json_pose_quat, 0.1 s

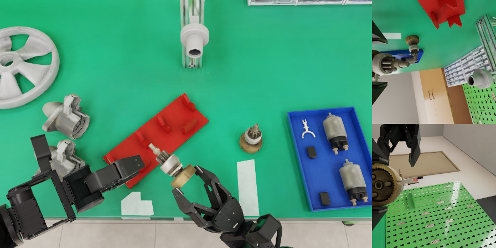R 391 21 164, 61 70 37, 79 -59 -16, 61. L 408 128 199, 53 -81 -23, -9 -33 94, 55. Camera 155 3 885, 46 3 -89, 2 -100 -2
{"right": {"position": [0.391, 0.021, 0.164], "rotation": [0.410, -0.527, -0.188, -0.720], "gripper": 0.061}, "left": {"position": [0.408, 0.128, 0.199], "rotation": [0.565, 0.775, 0.127, 0.252], "gripper": 0.055}}

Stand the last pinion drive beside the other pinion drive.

{"right": {"position": [0.391, 0.022, 0.163], "gripper": 0.020}, "left": {"position": [0.429, 0.099, 0.193], "rotation": [0.570, 0.773, 0.128, 0.250], "gripper": 0.050}}
